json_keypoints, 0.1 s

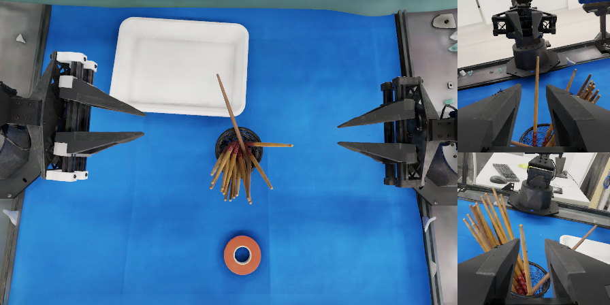R -15 -171 253, -5 100 0, 98 5 21, 19. L -20 114 303, -6 -100 -1, -98 6 -20, 18. Camera -133 2 665, 21 -1 -98, 2 -100 2
{"right": {"points": [-8.9, -291.2, 253.3, -33.4, -172.2, 249.0, 4.3, -170.4, 256.9]}, "left": {"points": [-13.0, 233.6, 304.0, -38.9, 115.0, 299.0, -1.3, 112.7, 306.6]}}

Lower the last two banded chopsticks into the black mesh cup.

{"right": {"points": [-9.4, -289.2, 254.6, -35.0, -170.4, 249.5, 3.9, -168.3, 257.7]}, "left": {"points": [-12.7, 233.2, 304.1, -39.3, 114.6, 298.6, -0.4, 112.2, 306.5]}}
